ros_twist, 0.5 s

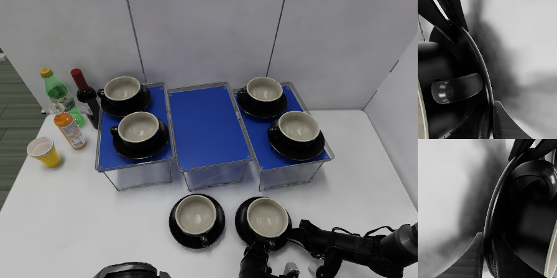R 227 -199 27, 38 68 -62, 32 53 78, 7. L 194 -111 27, 71 -25 -65, -63 18 -76, 7. Camera 1 8 732, 61 0 -79, 0 -100 0

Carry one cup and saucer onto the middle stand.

right_twist: {linear: {x: -0.002, y: 0.002, z: 0.046}, angular: {x: 0.08, y: -0.03, z: 0.01}}
right_gripper: {position: 0.000}
left_twist: {linear: {x: -0.001, y: 0.001, z: 0.044}, angular: {x: -0.04, y: -0.11, z: 0.01}}
left_gripper: {position: 0.000}
